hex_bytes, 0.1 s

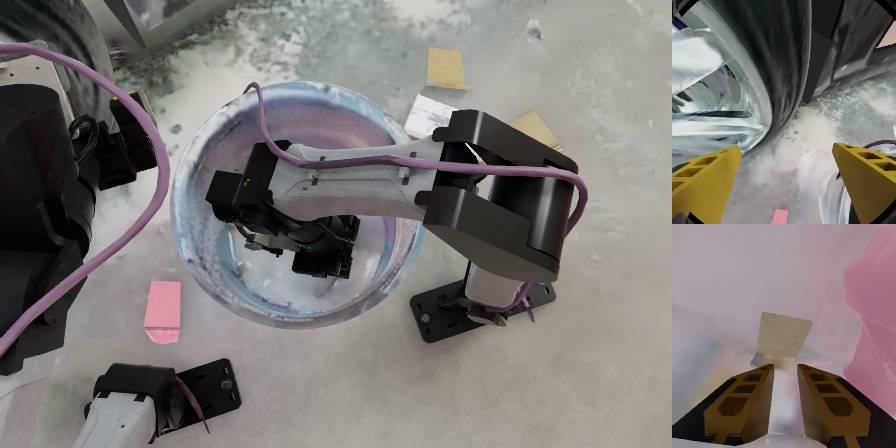R 17 762 161, 33 94 -11, 20 5 98, 23. L -250 501 241, -24 57 79, 95 -1 30, 94. Camera 796, 1 96 26, 100 -1 0

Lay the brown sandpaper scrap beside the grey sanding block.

8297F97F67FB85A86C556800800800800800800000
